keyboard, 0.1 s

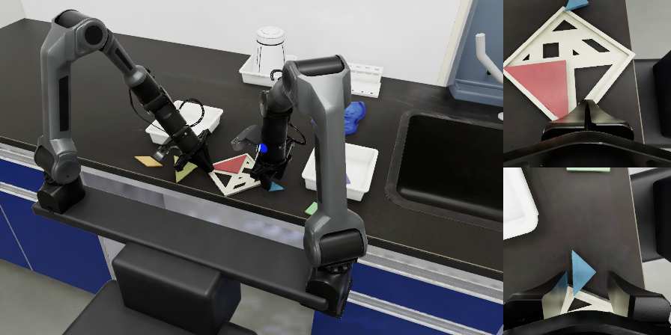R 51 699 832, -1 100 0, -59 -1 -80, 46. L -114 705 889, 54 82 -18, -38 4 -92, 0. Camera 730, 0 62 78, 100 0 0

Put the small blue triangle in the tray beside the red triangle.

-
